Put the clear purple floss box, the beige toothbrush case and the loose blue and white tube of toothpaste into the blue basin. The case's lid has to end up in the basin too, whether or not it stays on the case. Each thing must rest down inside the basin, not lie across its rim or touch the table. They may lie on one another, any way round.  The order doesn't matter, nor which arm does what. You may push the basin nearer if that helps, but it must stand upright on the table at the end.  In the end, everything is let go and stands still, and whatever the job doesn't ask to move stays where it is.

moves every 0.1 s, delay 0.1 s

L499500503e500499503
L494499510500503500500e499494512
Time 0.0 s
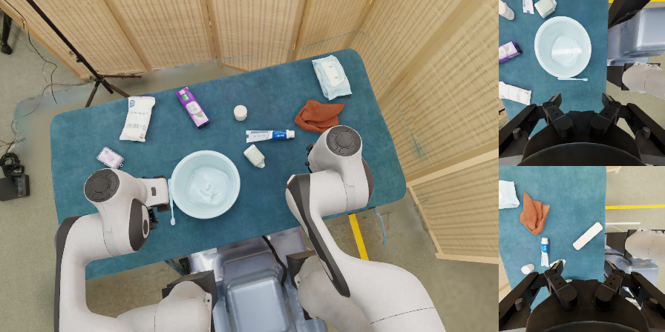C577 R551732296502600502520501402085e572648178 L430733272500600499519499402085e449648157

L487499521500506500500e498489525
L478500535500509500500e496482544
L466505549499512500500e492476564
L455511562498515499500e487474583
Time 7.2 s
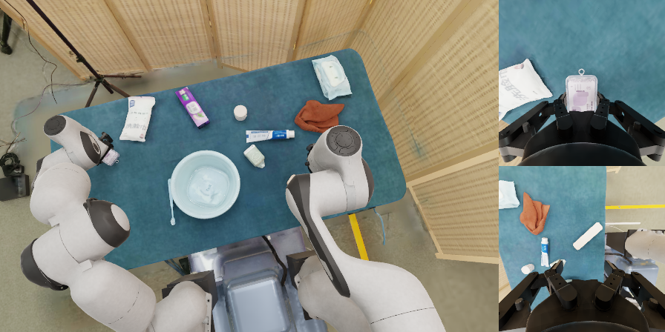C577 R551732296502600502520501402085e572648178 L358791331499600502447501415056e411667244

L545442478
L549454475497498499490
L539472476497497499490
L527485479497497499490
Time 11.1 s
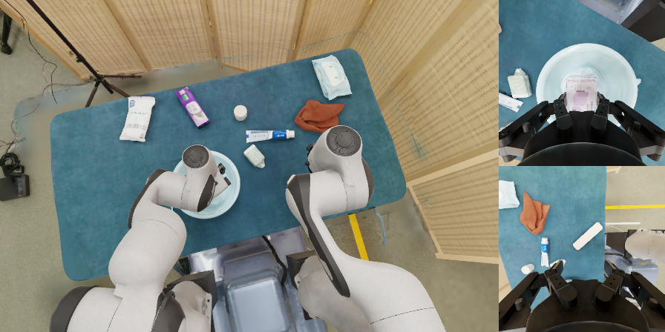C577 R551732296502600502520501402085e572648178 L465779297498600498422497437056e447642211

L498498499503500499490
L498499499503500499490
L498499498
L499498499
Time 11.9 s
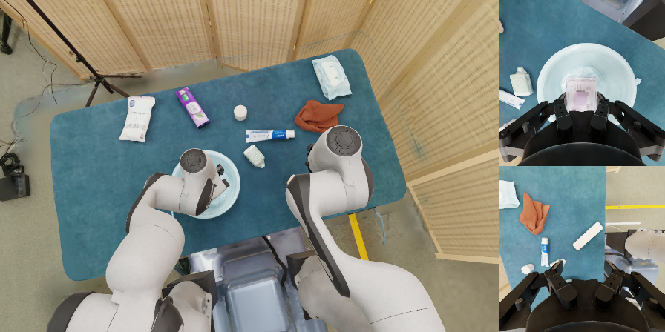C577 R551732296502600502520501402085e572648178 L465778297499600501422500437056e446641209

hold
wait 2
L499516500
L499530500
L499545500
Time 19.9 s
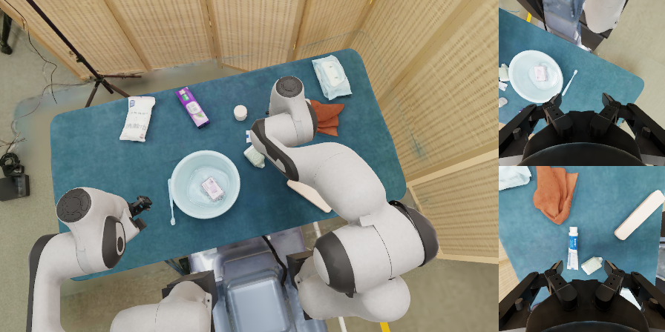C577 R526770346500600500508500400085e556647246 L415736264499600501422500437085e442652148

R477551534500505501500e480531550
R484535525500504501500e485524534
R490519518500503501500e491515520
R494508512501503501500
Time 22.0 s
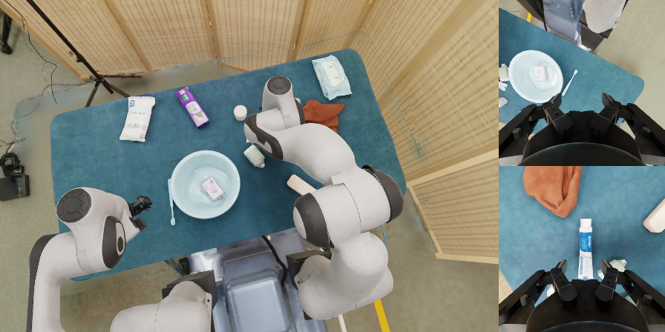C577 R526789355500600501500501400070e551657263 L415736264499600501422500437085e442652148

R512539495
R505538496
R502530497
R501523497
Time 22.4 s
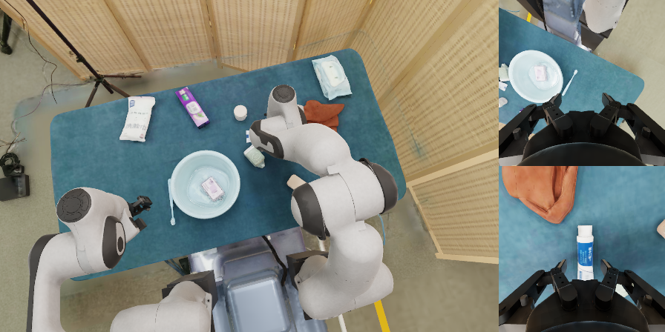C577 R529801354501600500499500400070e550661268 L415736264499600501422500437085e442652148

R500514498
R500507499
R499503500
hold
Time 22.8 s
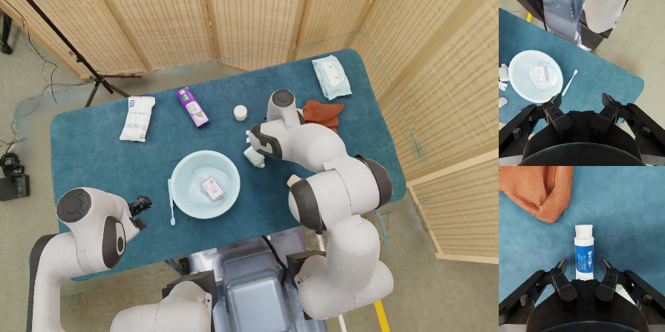C577 R529805354501600500500500400070e550664270 L415736264499600501422500437085e442652148

hold
hold
hold
hold
R500500500500499501460
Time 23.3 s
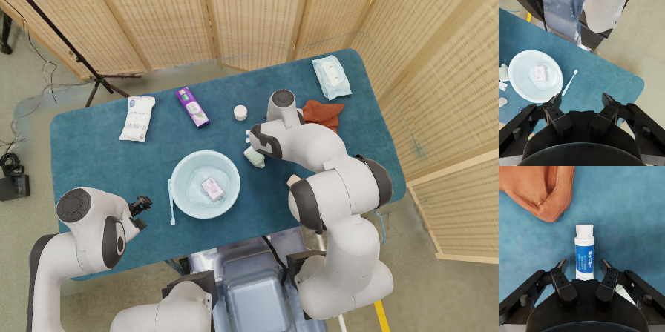C577 R529805354500600500501500400070e550664270 L415736264499600501422500437085e442652148

R500500500500500501460
R500500500500500500460
R500500499500500500460
R500500499500500500460
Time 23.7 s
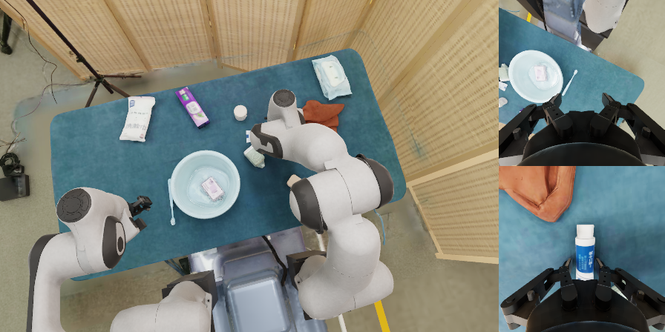C577 R529805354500600500501500400038e550664270 L415736264499600501422500437085e442652148

R500500499500500500462
R500500499500500500468
R500501499500500500470
R500501499500500500470
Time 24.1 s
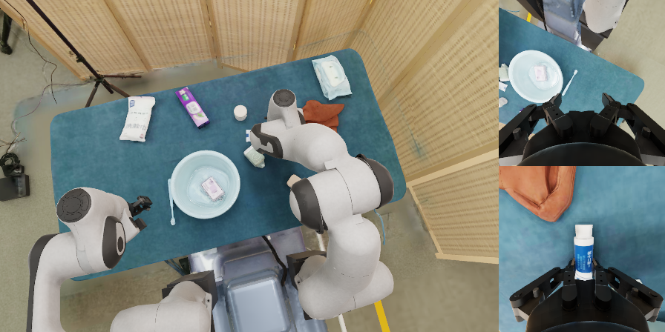C577 R529805354500600500501500400030e551663269 L415736264499600501422500437085e442652148

R500501499500500500470
R500501499
R500501499
R500501499
R500501499
R500486499
R500471499
R498452496
R496433492
R488424483
R481421473
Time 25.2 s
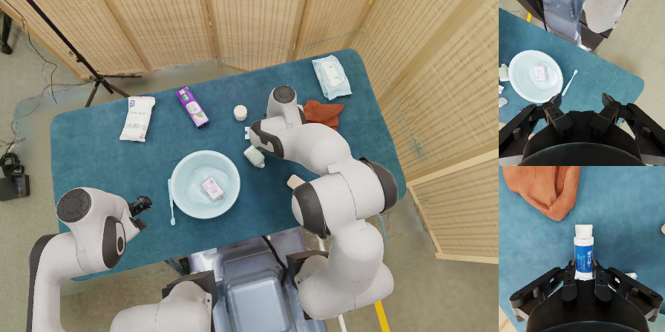C577 R527794355499600501502501400030e551659265 L415736264499600501422500437085e442652148

R476432465
R474445460
R484463467498502498490
R494478476498502497490
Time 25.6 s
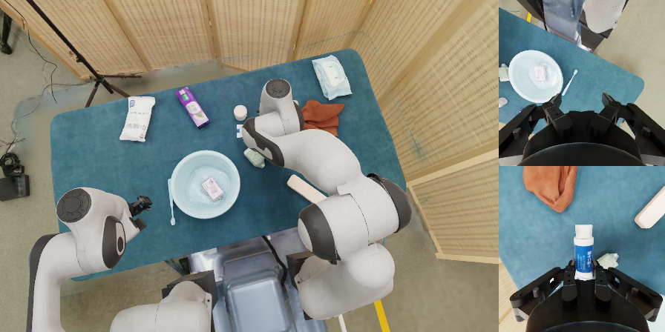C577 R518778349497600501503501400030e552652255 L415736264499600501422500437085e442652148

R504486485499502497490
R508490491499502497490
R508491493499502497490
R507489494499502498490
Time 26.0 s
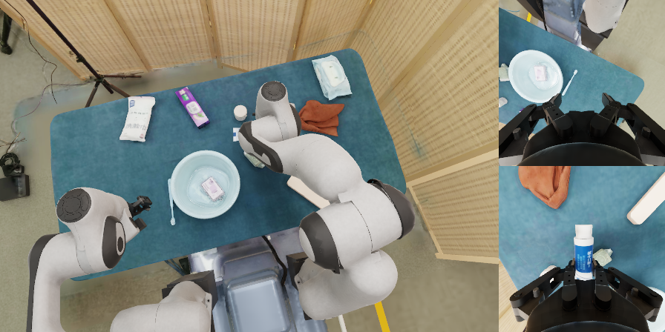C577 R517777346498600500503500400030e552650252 L415736264499600501422500437085e442652148

R507489495
R505491496
R503494497
R500498498
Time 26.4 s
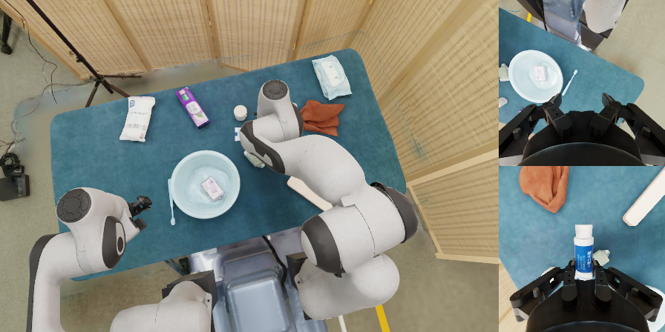C577 R519774345499600500501500400030e553649250 L415736264499600501422500437085e442652148

R499501499
R499503500
R499503501
R500502502
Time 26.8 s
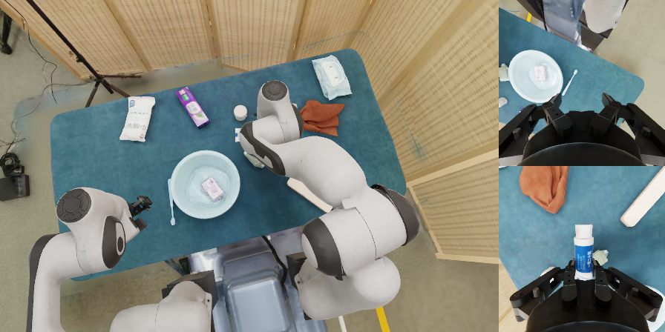C577 R519774344500600500501500400030e553649249 L415736264499600501422500437085e442652148

R500502503
R499502503
R499502503
R499502503
R499502503
R495502501e498501502
R486501496500502499490e495501501
R471500487498503498490e491501499
R456499477497505496490e486501496
R442498466496507495490e481501494
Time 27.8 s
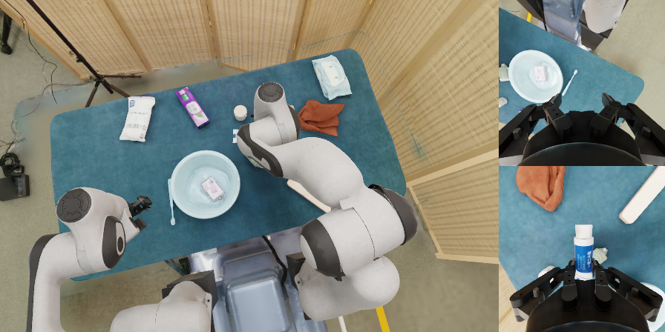C577 R511775340502600498498498400030e550649248 L415736264499600501422500437085e442652148

R433497457496508493490e478502492
R430496450496510492490e476502490
R431495445496510491490e475502488
R434495441497511490490e475502487
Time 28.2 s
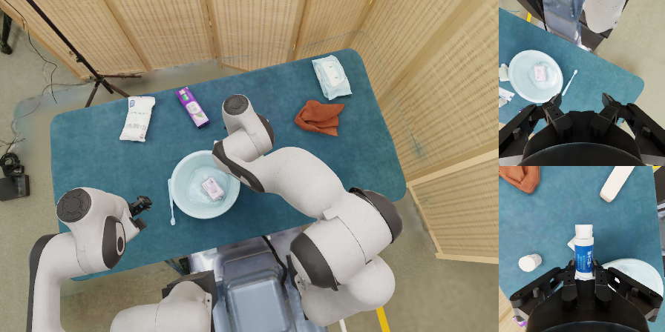C577 R492774326508600494490495401030e545649245 L415736264499600501422500437085e442652148

R441494441499511489490e476502486
R448495443501511489490e478503486
R456495447502510489490e480503487
R465495454502509490490e483503489
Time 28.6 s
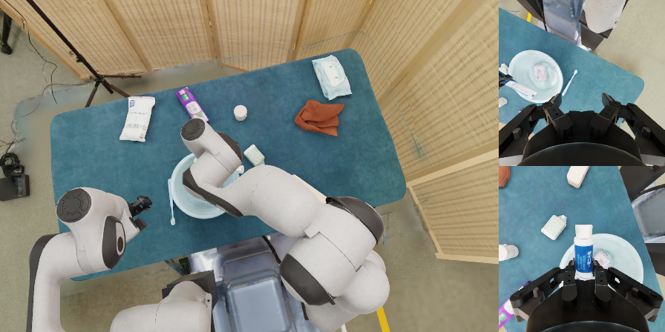C577 R474773306517598493480497402030e539649240 L415736264499600501422500437085e442652148

R475495464502507492490e487503491
R485496478501506494490e490502495
R493498491500504496490e494502499
R499499500500503498490
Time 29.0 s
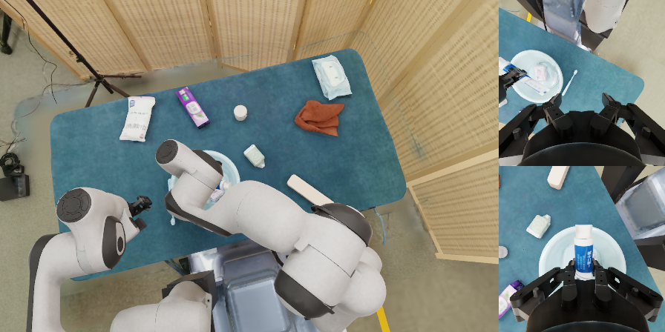C577 R467771296523597494474500403030e535649237 L415736264499600501422500437085e442652148

R501499505
R501499504
R500499503
hold
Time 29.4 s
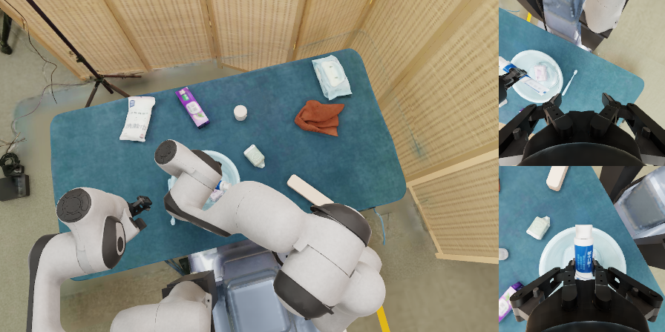C577 R468771297523597494473500404030e535649237 L415736264499600501422500437085e442652148

hold
hold
hold
hold
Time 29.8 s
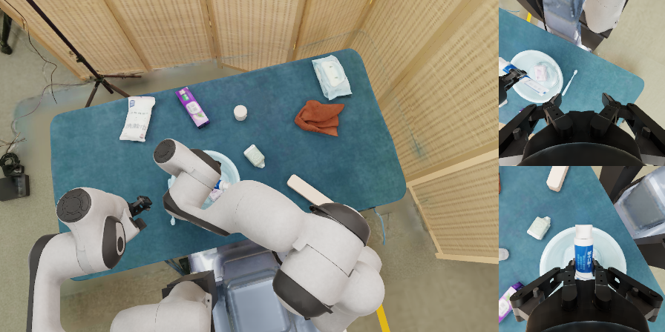C577 R467771297524597493473500404030e535649238 L415736264499600501422500437085e442652148

R504513501
R508525502
R507539502
R505549502
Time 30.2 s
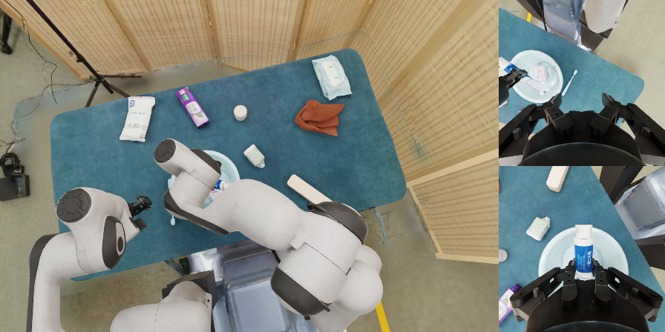C577 R468775297525597493473500404030e533651239 L415736264499600501422500437085e442652148

R503542500
R501539500
R500535500
R500527501
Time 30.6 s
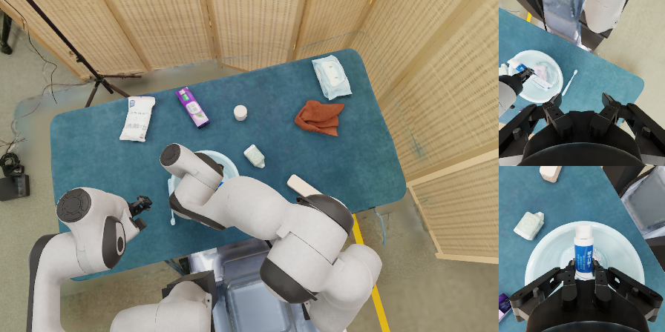C577 R469788297526596492473499404030e528655243 L415736264499600501422500437085e442652148

R501522500
R501514500
R501509501
R501505501
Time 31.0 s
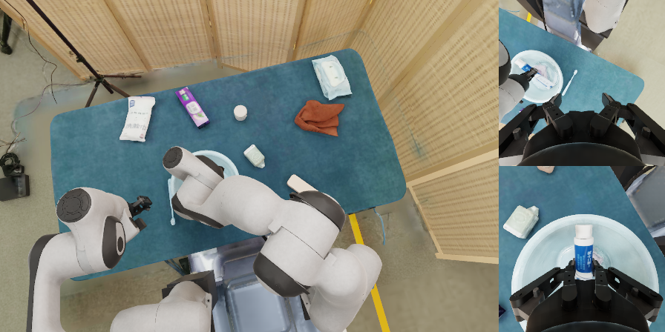C577 R469793297526596492473499404030e526657245 L415736264499600501422500437085e442652148

R501504500
R502504500
R502504500
R502503500501500502530
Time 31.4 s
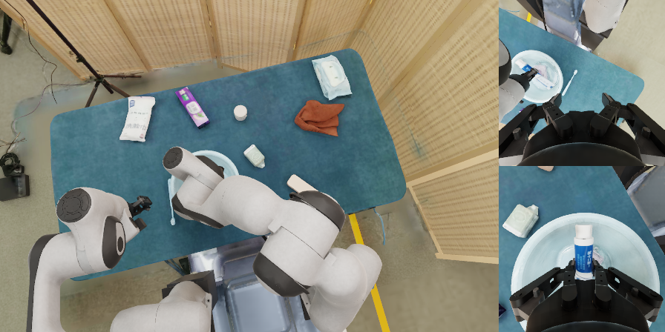C577 R468793298525597493473500404030e526657245 L415736264499600501422500437085e442652148

R503502499501500501530
R503502499500500501530
R502500499500500500523
R501498499500500500514
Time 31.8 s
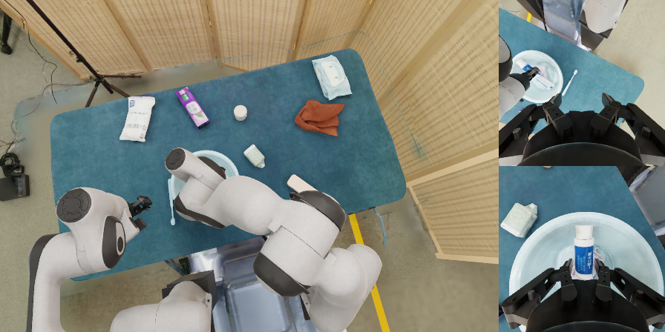C577 R469795297524597493473500404058e526657245 L415736264499600501422500437085e442652148

R499497500500499500505
R499497500
R499497500
R499497500
R499497499
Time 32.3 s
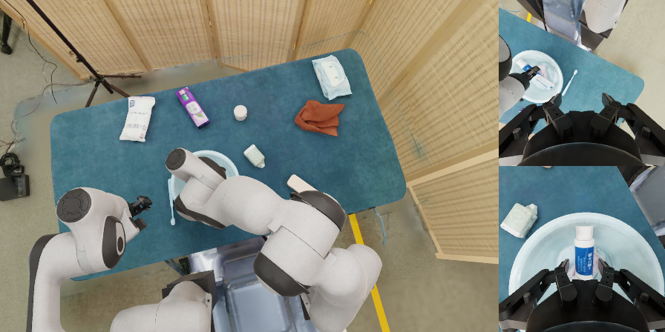C577 R469794298524597494473500404060e526657245 L415736264499600501422500437085e442652148

R500498499
hold
hold
R497483499
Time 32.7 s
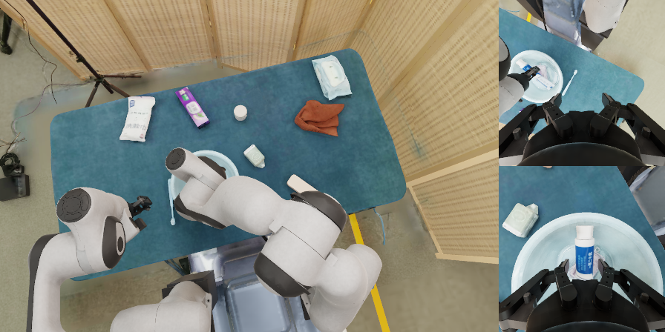C577 R469794298523597494473500404060e527656244 L415736264499600501422500437085e442652148

R493467500
R498452501501500507525
R504443501504500515525
R518446499504500520522
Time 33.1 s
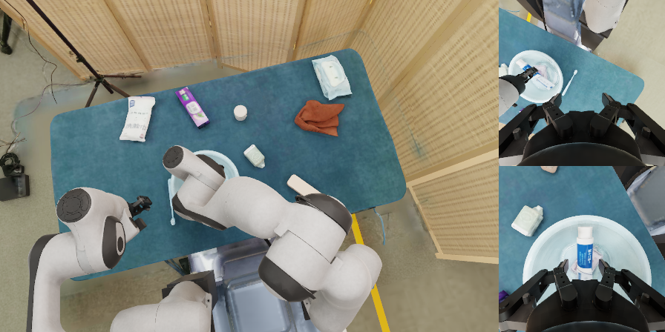C577 R467784299520598496474502403072e532652241 L415736264499600501422500437085e442652148

R531453496504501523513
R530470493502501517500
R522485492501501511500
R511495492500501506500
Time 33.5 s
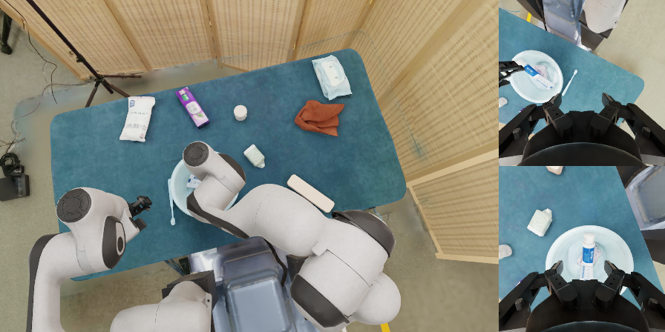C577 R475772300504600501474502403085e544645233 L415736264499600501422500437085e442652148

R501501494499501504500
R497503497499501503500
R496503498499501503500
R496502499499501503500
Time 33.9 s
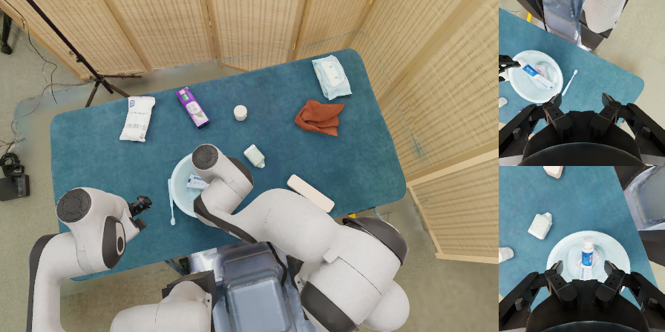C577 R475772298501600501474501403085e547643231 L415736264499600501422500437085e442652148

R497501499
hold
hold
hold
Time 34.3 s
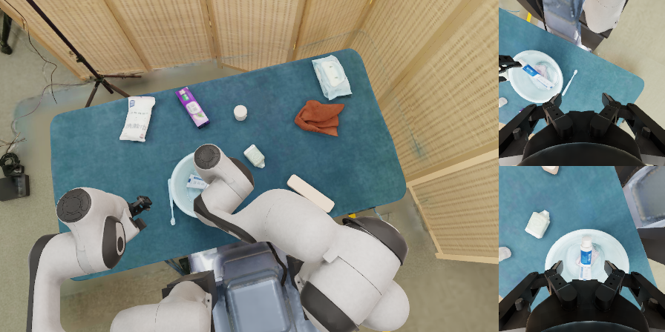C577 R475772298500600500473500404085e547643231 L415736264499600501422500437085e442652148

hold
R507501504e502500500
R527503512500503500500e509498500
R557505523500507500500e518496497
R592508531500511500500e529493492
R620508529500513500500e538491484
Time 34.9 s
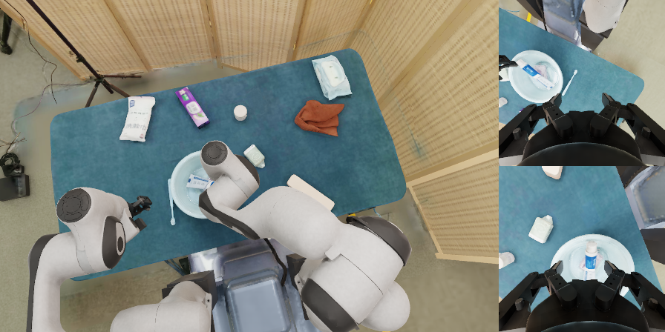C577 R486774304500600500468500405085e550643231 L415736264499600501422500437085e442652148

R639509519500515500500e543490474
R602504506501511500500e533492475
R602505493501512500500e530492467
R600506481502512500500e526494462
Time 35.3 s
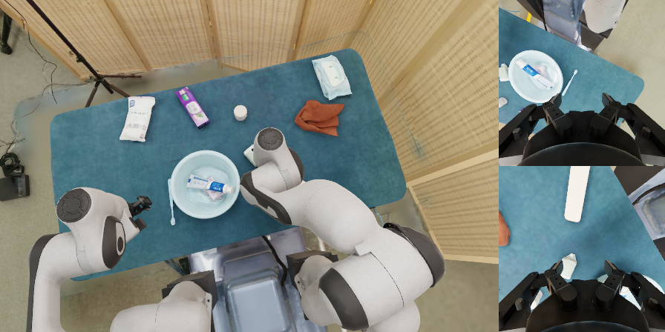C577 R522778310500600499455499411085e559641228 L415736264499600501422500437085e442652148

R606509472502513500500e522495457
R603509465502513500500e518496456
R584507464502511500500e511497458
R554503470502507499500e506499465
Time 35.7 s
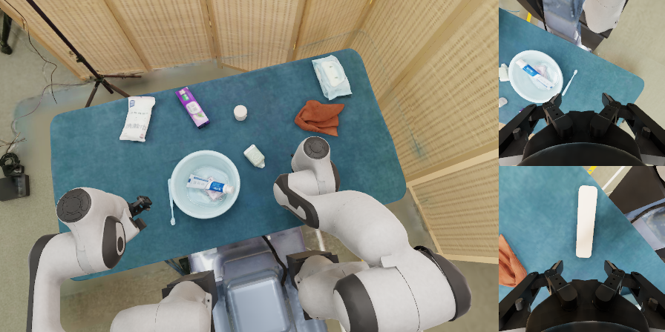C577 R553783302499600499443498418085e565640220 L415736264499600501422500437085e442652148

R526498481502504499500e502499475
R508496491
R500495498
R500496500
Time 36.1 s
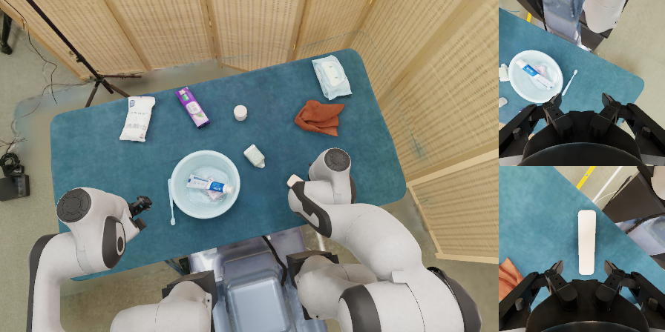C577 R560783297499600500440499420085e566639215 L415736264499600501422500437085e442652148

R500496500
R501497500
R501497500
R502498499
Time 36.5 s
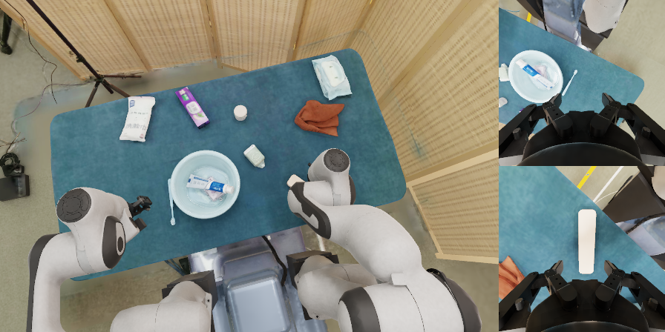C577 R559783297499600500441500420085e566639214 L415736264499600501422500437085e442652148

R502499499
hold
hold
hold
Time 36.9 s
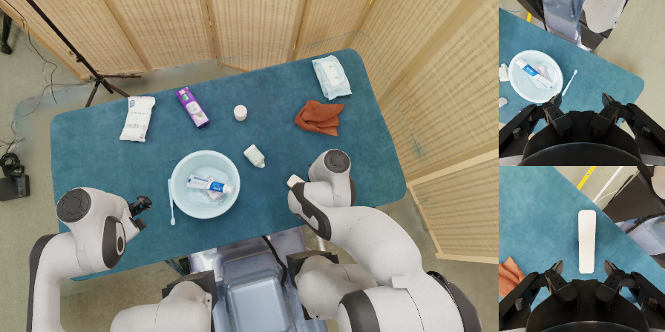C577 R560783297500600501440500420085e566639213 L415736264499600501422500437085e442652148

hold
hold
R505506492499500500491
R511511483499500500491
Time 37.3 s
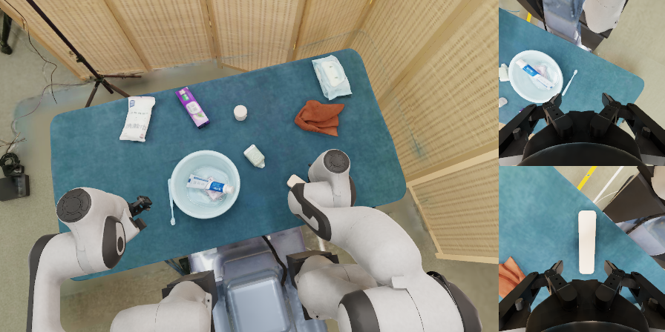C577 R560783297500600501440501420082e566639213 L415736264499600501422500437085e442652148

R513522480500500500494
R513530481
R509538488
R506544494
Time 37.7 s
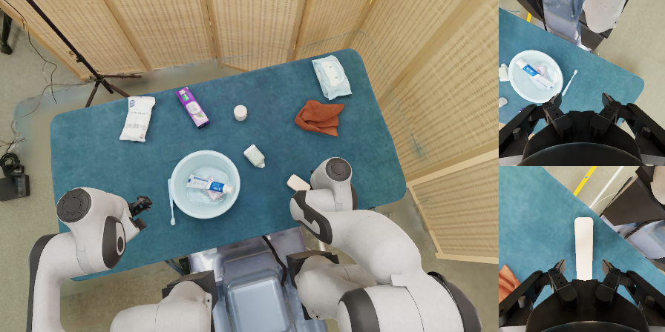C577 R563789291501600501439501421076e566640216 L415736264499600501422500437085e442652148

R504546500
R504546503
R504539504
R504531505
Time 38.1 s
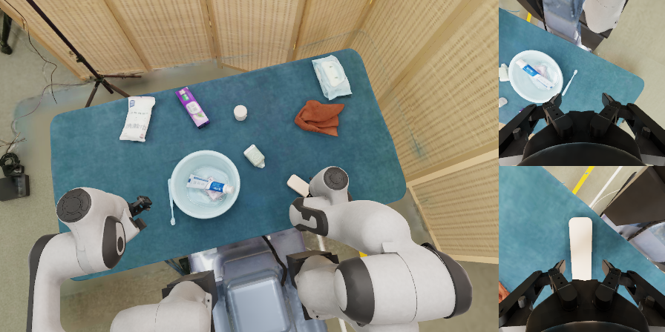C577 R563799289500600502439502421076e565641228 L415736264499600501422500437085e442652148

R505522508
R505516509
R505511509
R505509508
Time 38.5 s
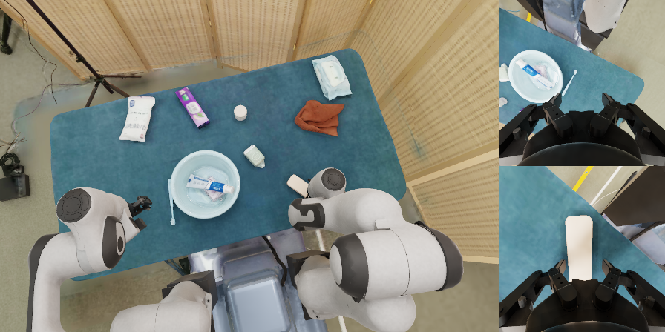C577 R563803289500600501439501421076e565643236 L415736264499600501422500437085e442652148

R505507507
R505507506
R505506506
R505506506
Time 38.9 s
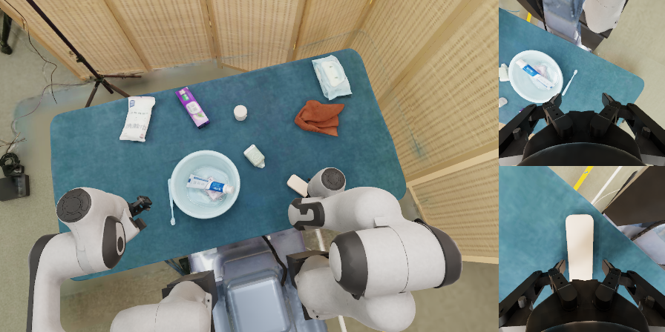C577 R563803289500600501439501420076e565643238 L415736264499600501422500437085e442652148

R504506505499499500460
R503505504499500500460
R501503502499500500460
R499501501500501500460
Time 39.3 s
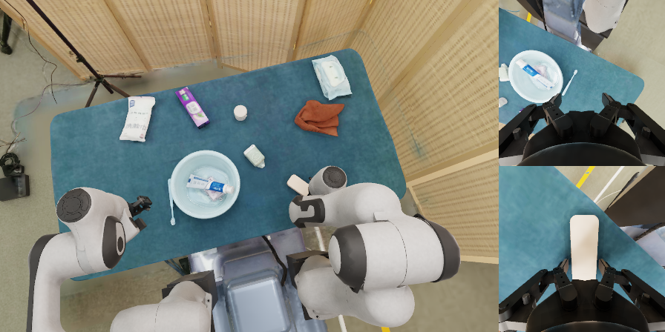C577 R564805291500600500440500420054e565644240 L415736264499600501422500437085e442652148

R498500500500500500460
R498499499500500500460
R498499499500500500460
R498499499500500500460
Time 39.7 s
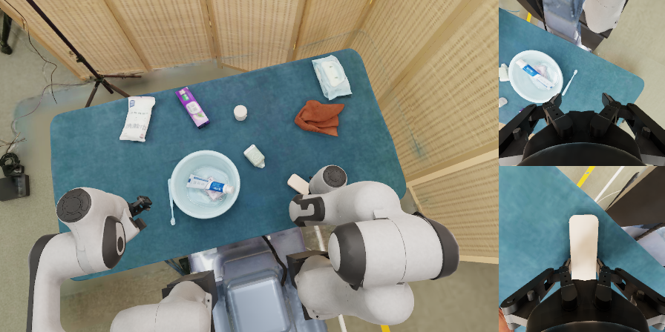C577 R564805291500600500440500420048e565644241 L415736264499600501422500437085e442652148

R498499499
R498499499
R498499499
hold
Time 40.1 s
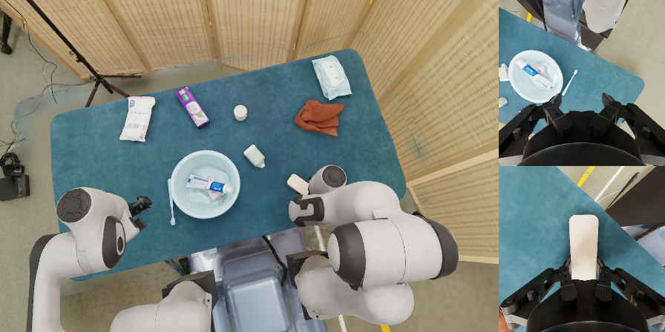C577 R564805291500600500440500420048e565644241 L415736264499600501422500437085e442652148

R500484499
R501470499
R497450499
R492433500
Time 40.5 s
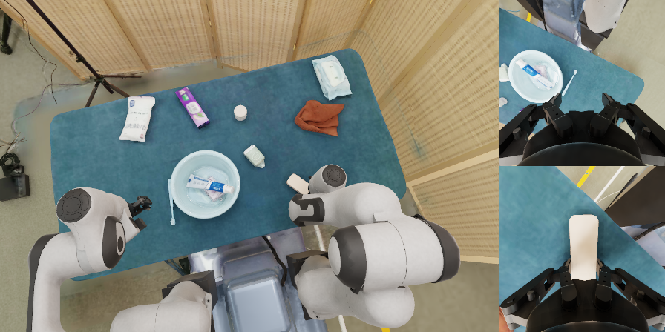C577 R564802291500600499440499420048e565642234 L415736264499600501422500437085e442652148

R481425500
R471424499
R464434498
R461446496
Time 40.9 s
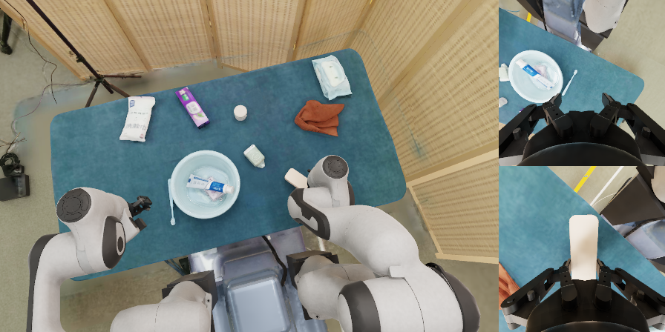C577 R557783293499600499441499419048e566640213 L415736264499600501422500437085e442652148

R474465495
R487480495
R498490495
R503495495
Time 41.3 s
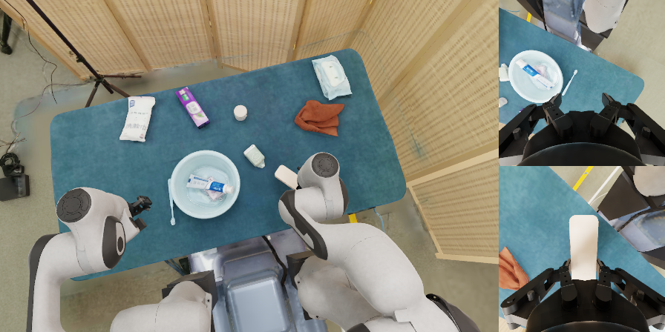C577 R549775293499600501442500419048e567640202 L415736264499600501422500437085e442652148

R503496496
R503496496
R503496497
R503495499
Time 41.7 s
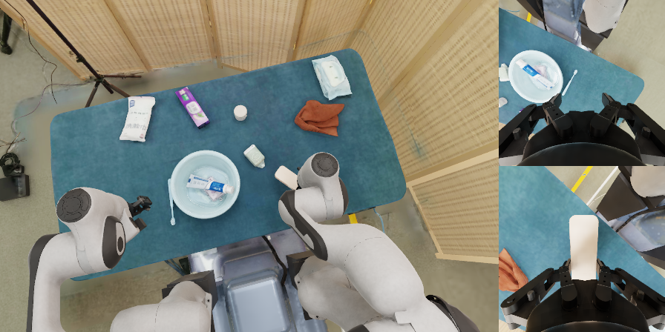C577 R549775292499600500441499420048e567641201 L415736264499600501422500437085e442652148

R503496500
R503498501
R503500500
R502501500
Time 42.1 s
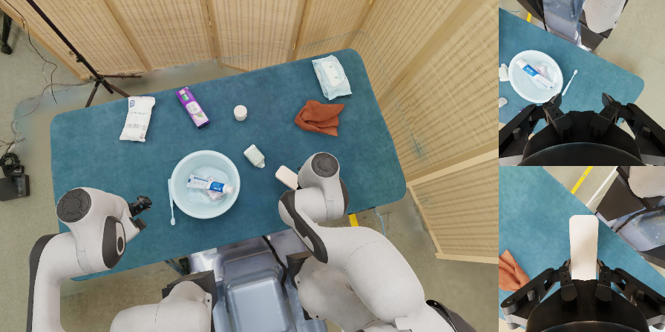C577 R550774292500600500440500420048e567641199 L415736264499600501422500437085e442652148

hold
hold
hold
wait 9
R497500503500498500490e500499503
